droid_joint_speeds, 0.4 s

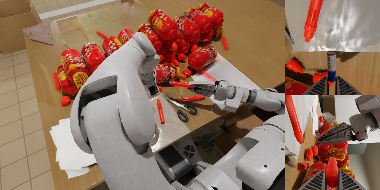R joints -155 -29 58 -147 -22 39 8, 345 -188 116, 77 64 -5, 8 -2 100, 20. L joints -71 12 144 -104 -16 -34 -32, 483 -9 76, 29 -17 -94, 16 98 -13, 12. Camera 55 287 749, 48 -33 -81, -56 -83 0

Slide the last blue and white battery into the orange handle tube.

[0.00, 0.00, 0.00, 0.00, 0.00, 0.00, 0.00, 1.00, -0.03, -0.08, -0.04, -0.03, -0.46, 0.30, -0.22, 1.00]
